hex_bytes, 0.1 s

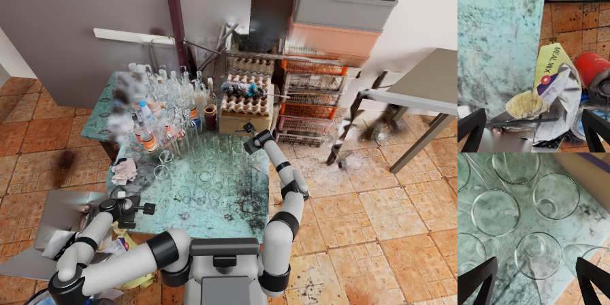R 134 1134 818, -23 89 40, 82 -4 57, 74. L -395 1094 411, 1 100 1, 1 1 -100, 89. Camera 1291, 1 83 56, 100 -1 0

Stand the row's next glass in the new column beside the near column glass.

7F182383B7DB8348892AB800800800800800800034
